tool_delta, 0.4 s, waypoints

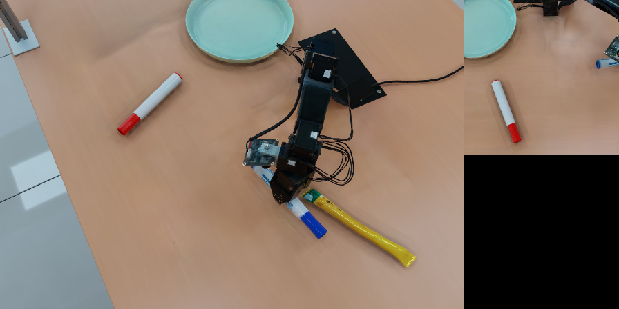R 67 496 195, -9 98 -16, -76 -17 -63, 16. Camera 539, 0 89 46, 100 0 0

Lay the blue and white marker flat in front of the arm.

R455515494508495456484
